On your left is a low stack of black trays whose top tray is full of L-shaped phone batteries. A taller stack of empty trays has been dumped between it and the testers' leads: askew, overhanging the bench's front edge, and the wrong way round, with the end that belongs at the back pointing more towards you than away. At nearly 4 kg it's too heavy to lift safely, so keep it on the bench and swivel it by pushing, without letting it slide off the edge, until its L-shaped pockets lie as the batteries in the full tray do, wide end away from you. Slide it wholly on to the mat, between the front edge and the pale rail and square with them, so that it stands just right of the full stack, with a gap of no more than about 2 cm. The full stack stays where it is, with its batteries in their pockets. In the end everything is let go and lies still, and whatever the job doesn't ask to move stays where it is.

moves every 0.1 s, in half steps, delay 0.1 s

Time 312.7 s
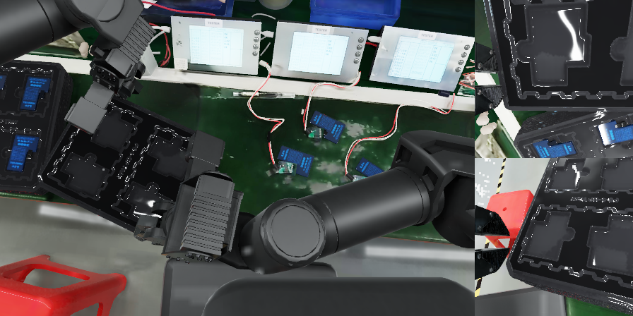C577 R461671257454588495586544474017e573626267 L434686329464592512416462540017e412586280

R485500482494508501500e481494507 L499504492
R490500490498506500500 L499504492
R490500490498506500500 L499504492
R490500488496508501500 L499504492
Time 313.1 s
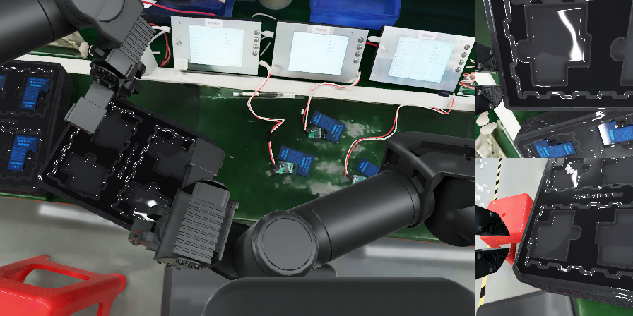C577 R459671255453588495584543468017e570626267 L434686329464592512416462540017e412586280

R490500488496508501500 L499504492
R490500488496506501500e486498502 L499504492
R494500491e493494505 L499504492
R497498496 L499504492
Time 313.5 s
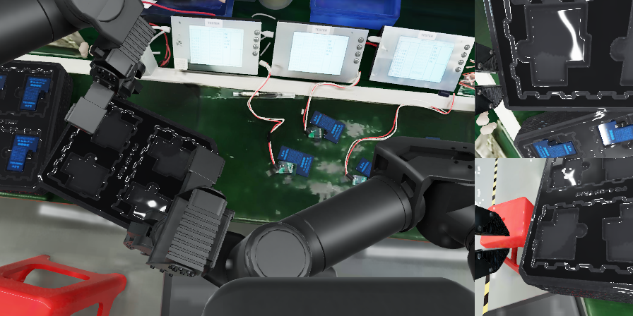C577 R457671253452588495582543462017e567627267 L434686329464592512416462540017e412586280

L499504492
L499504492
L499504492
L499504492
L499504492
L499504492
L499504492
L499504492
L499504492
L499504492
L499504492
R484518489496506501500 L497508496
R468538477494512503500 L496510499498498498500
R478560482492514503500 L496512501
